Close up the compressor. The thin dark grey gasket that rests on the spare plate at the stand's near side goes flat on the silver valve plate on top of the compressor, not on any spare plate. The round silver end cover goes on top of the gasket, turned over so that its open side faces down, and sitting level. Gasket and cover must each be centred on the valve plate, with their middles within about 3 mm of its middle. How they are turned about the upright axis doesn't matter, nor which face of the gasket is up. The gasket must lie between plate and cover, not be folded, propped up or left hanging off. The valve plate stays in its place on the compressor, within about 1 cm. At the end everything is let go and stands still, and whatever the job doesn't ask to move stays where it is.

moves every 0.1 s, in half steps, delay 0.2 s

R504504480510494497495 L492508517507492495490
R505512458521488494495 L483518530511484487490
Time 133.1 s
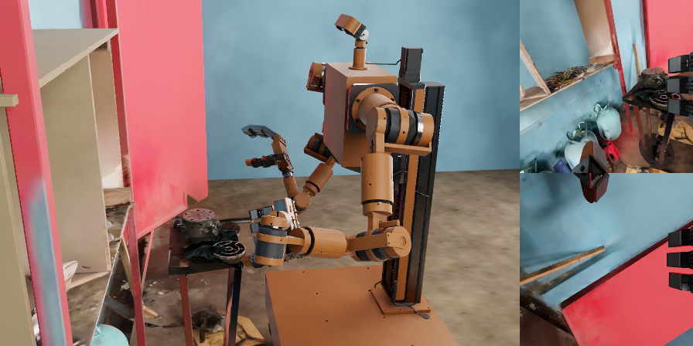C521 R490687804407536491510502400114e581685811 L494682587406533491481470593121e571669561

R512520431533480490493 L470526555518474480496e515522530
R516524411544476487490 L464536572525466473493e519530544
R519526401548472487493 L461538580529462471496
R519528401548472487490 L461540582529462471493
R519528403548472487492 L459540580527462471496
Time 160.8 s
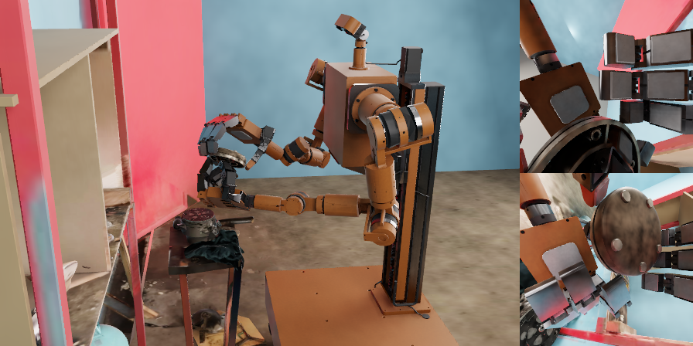C521 R481648672487578439599508489078e564684790 L469651686524416548456534583000e601677637

hold
hold
hold
hold
hold
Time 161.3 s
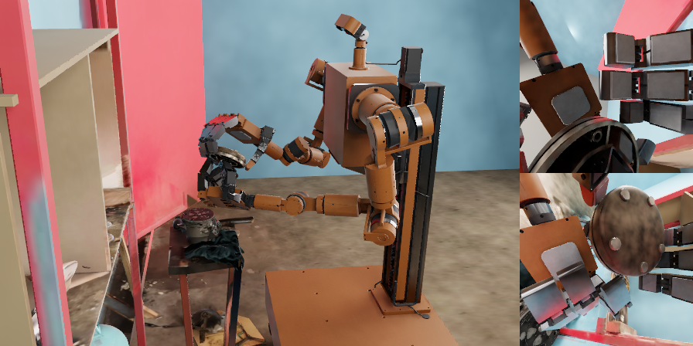C521 R481647672488578439599508490070e564684790 L469650686525416548456535583000e601677637

hold
hold
hold
hold
L500500500502500500519
L500500500502500500519
L502500500500500500508
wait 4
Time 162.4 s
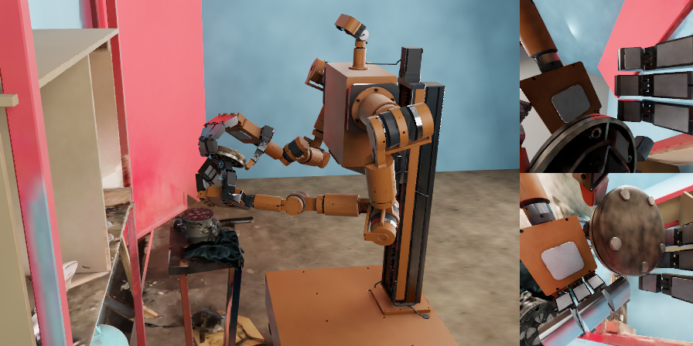C521 R481647673487578439599508489070e564684790 L469650686524415547456534583020e600677637

hold
L498502500500500500522
L498504498500500500522
R505490507 L491522487500500500511
R508480515 L483536476
R490486535506500497500 L493532455486498502500
R470498549513498491500 L505526440471494505500
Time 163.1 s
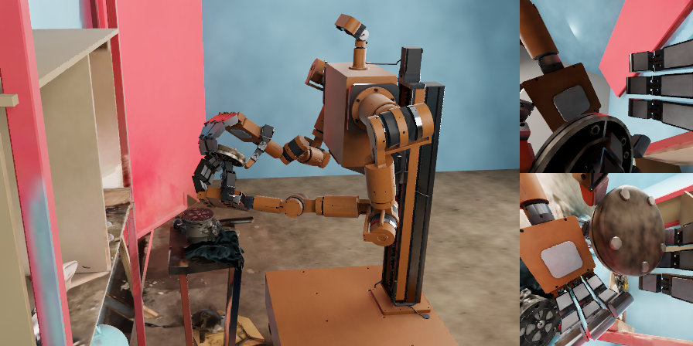C521 R481646674486579440599509489070e565684790 L468652684525415546456533584046e600678635

R455514561517496488500 L514520429459490508500
R449526565520496486500 L521518422453490509500
R449546559522496486500 L522520426449488508500
R454562551524496485500 L521522436447488510500
R457582546526496483500 L518526448449488510500
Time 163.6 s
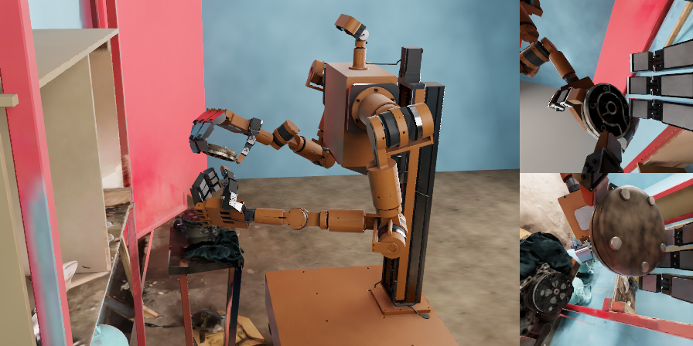C521 R471649688495587452600501492070e569684788 L470658667525436572448554566046e603682620

R460594538528496483500 L515528453449488508500
R462598534528496483500 L515528455451488509500
R462598534528496483500 L515528457449488510500
R464594530524496485500e453498525 L515530459449488510500
R467592525522496486500e453498527 L515528457451488509500
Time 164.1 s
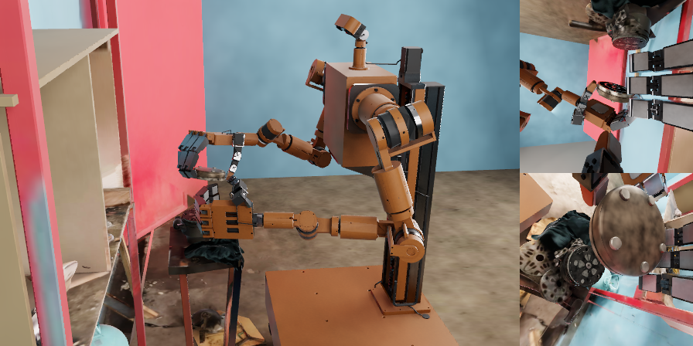C521 R461672698511596475599487494070e563683787 L475665654520479596436572529046e611683610

R472586515519496490500 L514526463457490507500
R477580508513498491500 L511522469461492508500
R484568500509498495500 L506514479475494505500
R489558495504498496500 L504508486486496502500
R492536495 L503504494494498501500
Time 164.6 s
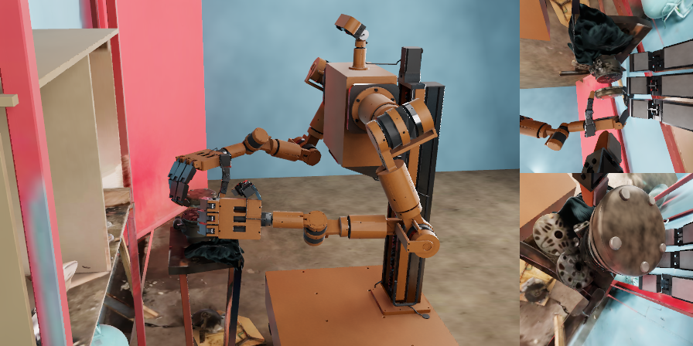C521 R453696703521597492597478494070e554682792 L478671645511520597429570493046e617681614

R496522498500500498500
R498508498
hold
hold
hold
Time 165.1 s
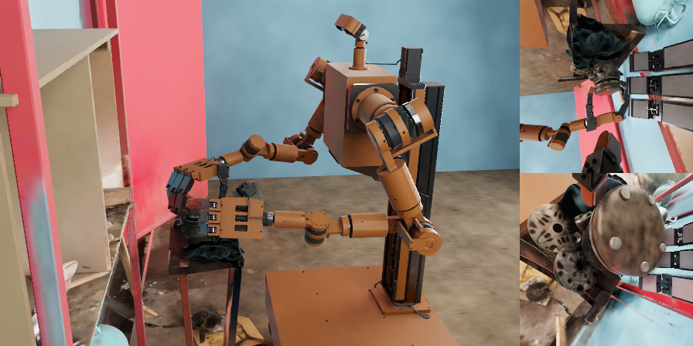C521 R452703702523597494597477494070e551682794 L478671644509524597429569490046e618681617

R498502496
R499506494498500502500
R498508496
R498508496
R498508498498500502500
R498506498
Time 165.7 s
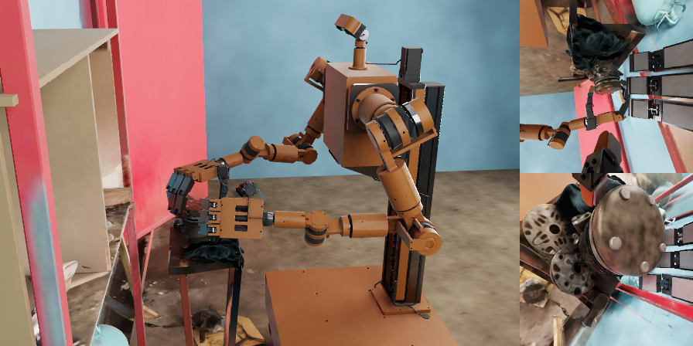C521 R452704700522597493597478495070e550682795 L478671644509524597429569489046e618681617

R500506500
R500504500
R500504500
R500504500
R500504500
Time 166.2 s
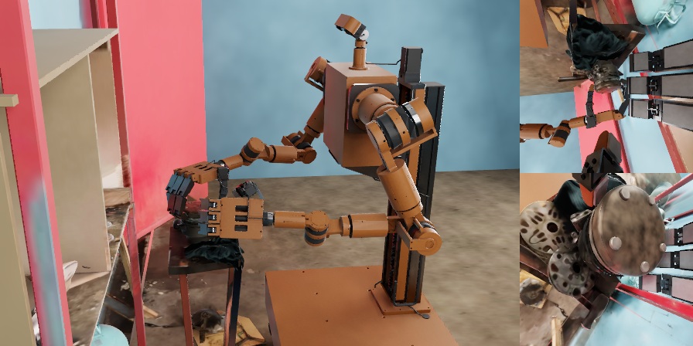C521 R451705700521597492598479495070e550682797 L478671644509524597429569489046e618681617

hold
hold
R502502500500500498505
R504502500500500500505
R504504500
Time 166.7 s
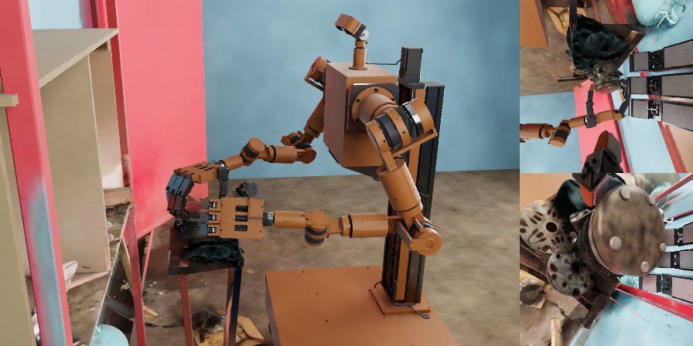C521 R451705700521597491598479495072e549682797 L478671644509524597429569489046e618681617

R504504500
R504502500500500498507
R504502500500500498507
R504502502500500500505
R506502501500500500505
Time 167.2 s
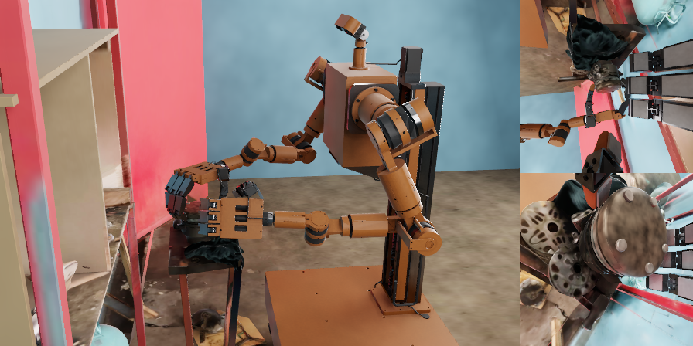C521 R452706701521597491598479495080e550682798 L478671644509524597429569489046e618681617

R504502500
R504500500
hold
hold
hold
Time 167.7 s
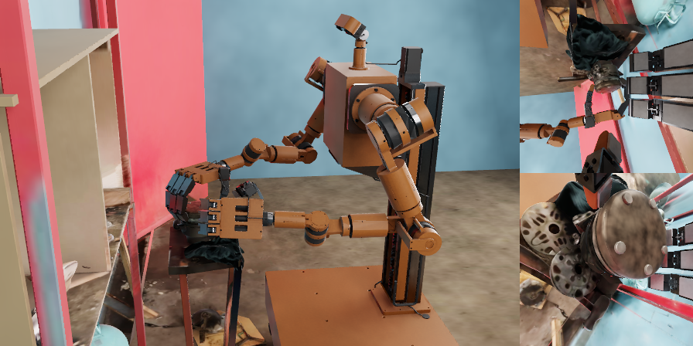C521 R453706701521597491598479495084e551682798 L478671644509524597429569489046e618681617

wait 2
R500500500500500500516
R502500500500500500516
R506494501500500500520
R508492501500500500514
R506482501500500500505
R502474500
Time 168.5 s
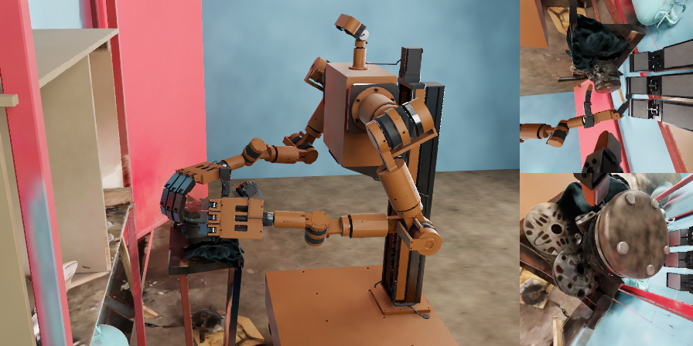C521 R453705701521597492598479495112e552682797 L478671644509524597429569489046e618681617

R500456504
R501442506
R505438527500498502500
R509442545500494502500
R510446570502492500500
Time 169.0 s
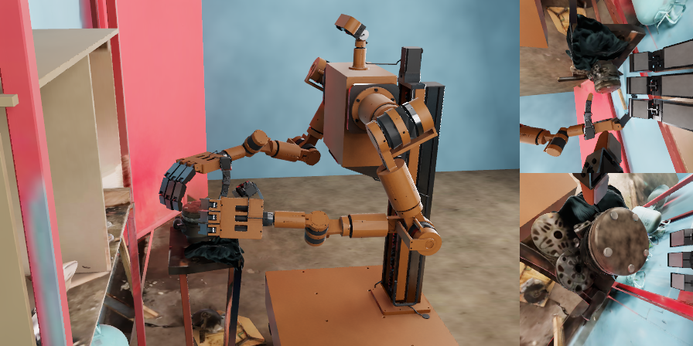C521 R454694702521597491598479496114e553682794 L478671644509524597429569489046e618681617

R513448586502490500500
R507468563500492500500e485498559
R503484530
R504492515
R502492514
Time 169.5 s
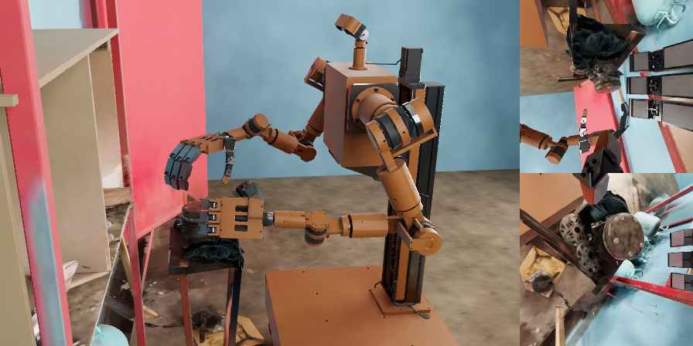C521 R457683718521597493598479502114e550682805 L478671644509524597429569489046e618681617

R501492512
R501494510500498500500
R503496510
R503496510
R501494508
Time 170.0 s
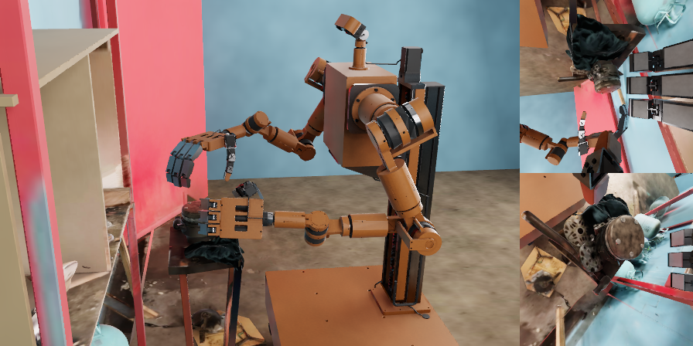C521 R458681721522597493598478503114e550682808 L478671644509524597429569489046e618681617

R501494508
R501496508500498500500
R499498506
R502498504e501500490
R502498504e504502486
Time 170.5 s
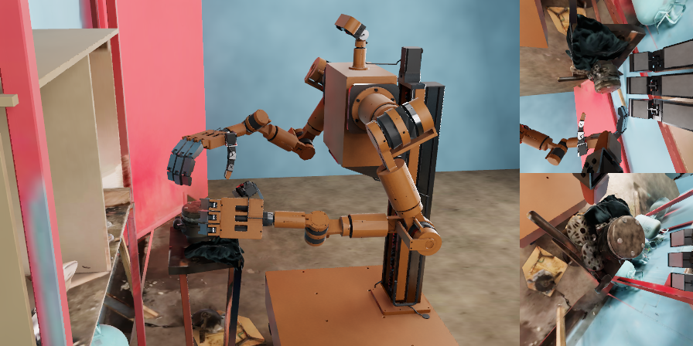C521 R458680723522597493598478504114e550682809 L478671644509524597429569489046e618681617

R502498502
R502498502
R500496504
R500496504
R502498504
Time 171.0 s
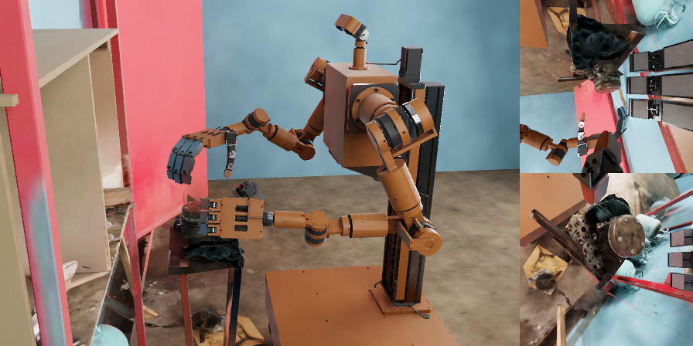C521 R458679724522597493598479504114e550682809 L478671644509524597429569489046e618681617

R502498504
R500498504500498500500
R502498504
R502498504
R499498506
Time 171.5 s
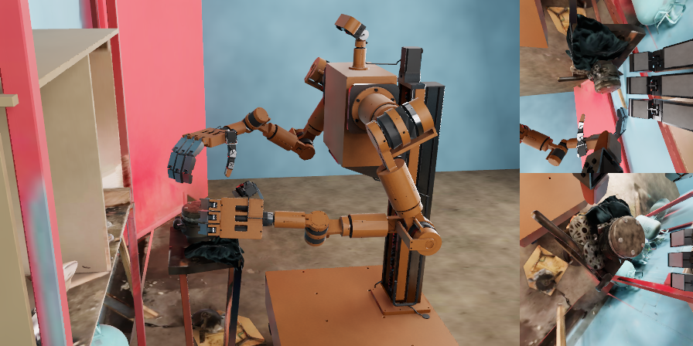C521 R459679725522597493598478505114e550682809 L478671644509524597429569489046e618681617

R500498504
hold
hold
hold
hold
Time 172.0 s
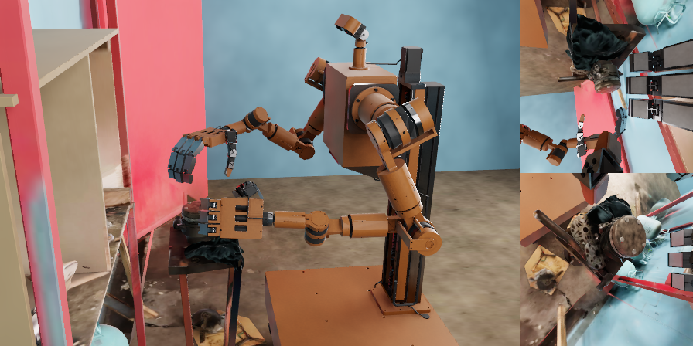C521 R459679725522597493597478505114e550682810 L478671644509524597429569489046e618681617

hold
hold
hold
hold
hold
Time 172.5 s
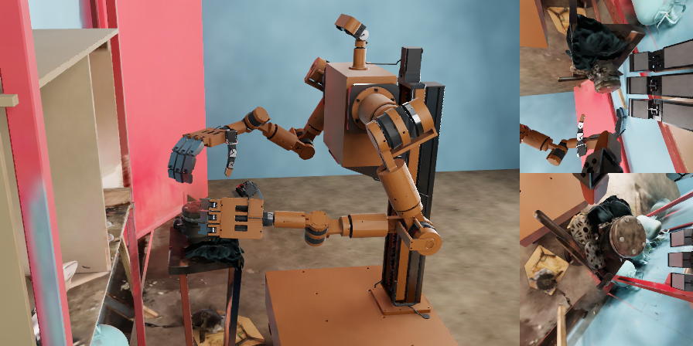C521 R459679725522597493597478505114e550682810 L478671644509524597429569489046e618681617

hold
hold
hold
hold
hold
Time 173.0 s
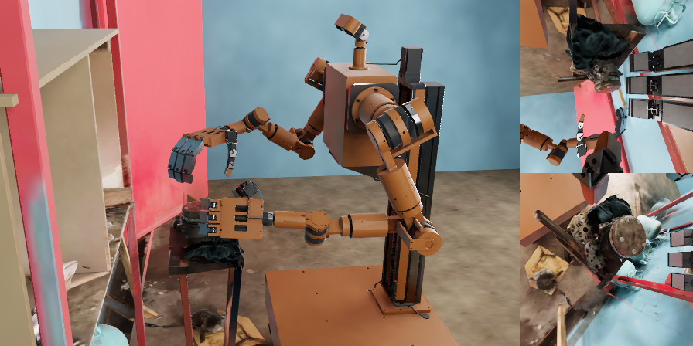C521 R459679725522597493597478505114e550682810 L478671644509524597429569489046e618681617

done
